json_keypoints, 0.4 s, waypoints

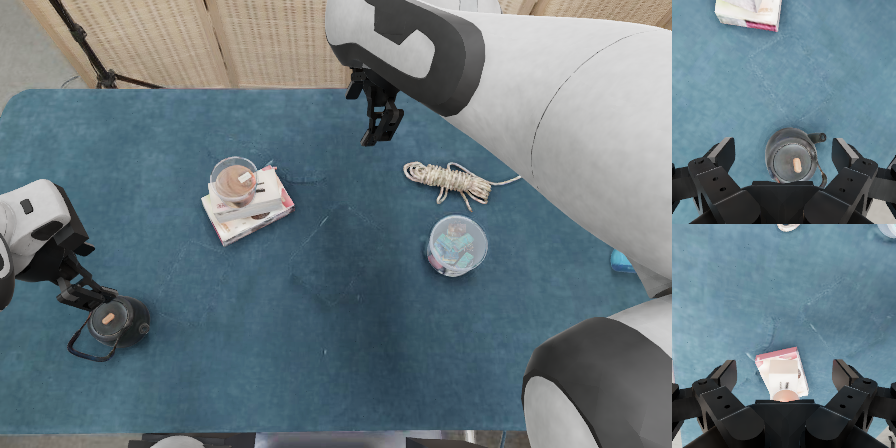R 565 -18 232, -10 28 -95, -95 -30 1, 85. L 303 369 173, 6 -22 -97, -77 -63 9, 85. Camera 138 1 850, 36 1 -93, 5 -100 1
{"right": {"points": [576.3, -52.5, 346.0, 614.8, -2.4, 231.3, 514.8, -34.3, 231.8]}, "left": {"points": [296.2, 394.6, 290.0, 262.6, 335.8, 177.9, 343.8, 401.4, 168.2]}}

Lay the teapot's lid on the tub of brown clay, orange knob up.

{"right": {"points": [576.2, -52.4, 346.5, 614.9, -2.3, 231.8, 514.9, -34.3, 232.1]}, "left": {"points": [266.8, 401.0, 256.8, 220.5, 353.9, 143.6, 288.2, 433.2, 131.6]}}
